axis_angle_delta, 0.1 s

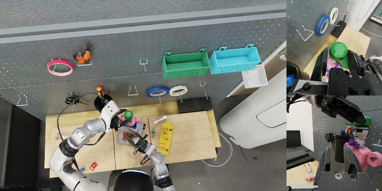R 257 62 317, 52 78 35, 84 -55 -1, 21. L 322 69 374, 51 -70 -50, -81 -58 -2, 37. Camera 75 -10 1257, 36 2 -93, 8 -100 1

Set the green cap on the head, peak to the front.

right position: 0.0 0.0 0.0; rotation: -0.14 -0.98 -0.15 0.1; gripper: 2.2
left position: -0.2 0.3 0.5; rotation: -0.75 -0.65 -0.15 0.5; gripper: 5.2
